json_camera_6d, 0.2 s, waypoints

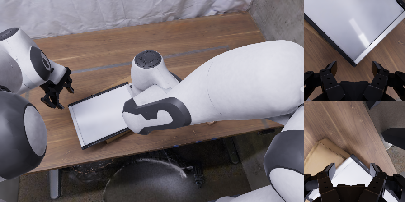R -27 50 846, -5 48 88, -34 82 -47, 68. L -341 -9 879, 18 54 83, -34 82 -46, 68. Camera 897, 0 -49 -87
{"right": {"position": [-0.027, 0.050, 0.846], "rotation": [0.940, 0.319, -0.118, -0.336, 0.817, -0.469], "gripper": 0.068}, "left": {"position": [-0.341, -0.009, 0.879], "rotation": [0.924, 0.199, -0.328, -0.340, 0.820, -0.460], "gripper": 0.068}}

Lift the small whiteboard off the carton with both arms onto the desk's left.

{"right": {"position": [-0.028, 0.065, 0.877], "rotation": [0.944, 0.310, -0.112, -0.325, 0.821, -0.470], "gripper": 0.068}, "left": {"position": [-0.346, 0.005, 0.911], "rotation": [0.938, 0.258, -0.233, -0.341, 0.817, -0.465], "gripper": 0.068}}
